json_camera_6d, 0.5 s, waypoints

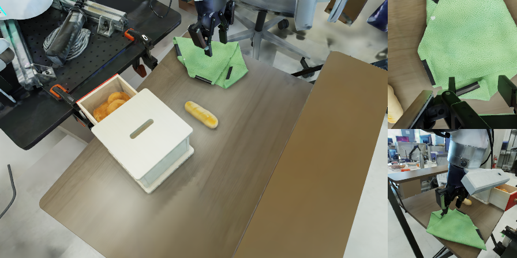R 58 -219 656, 17 56 81, 68 -66 31, 57. Camera 558, 0 -45 -89
{"arm": {"position": [0.058, -0.219, 0.656], "rotation": [-0.715, -0.496, 0.494, 0.678, -0.665, 0.314], "gripper": 0.057}}

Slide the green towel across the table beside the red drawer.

{"arm": {"position": [0.058, -0.221, 0.681], "rotation": [-0.734, -0.506, 0.452, 0.666, -0.665, 0.338], "gripper": 0.056}}
